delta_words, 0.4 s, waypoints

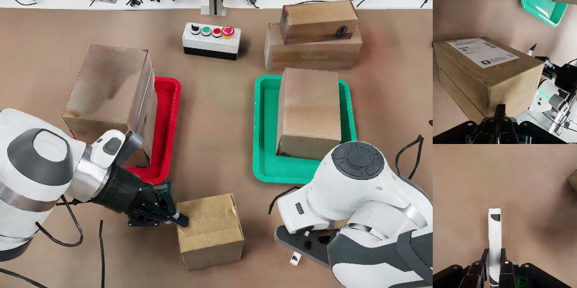R 196 815 220, -1 100 -5, -87 1 49, 16. L -69 679 215, 75 62 -21, 66 -71 26, 0. Camera 860, 0 87 49, 100 0 0

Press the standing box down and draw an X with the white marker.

R left 1 down 17 away 1 tipaway 0 close 16 L left 1 down 3 near 1 tipaway 0 open 1
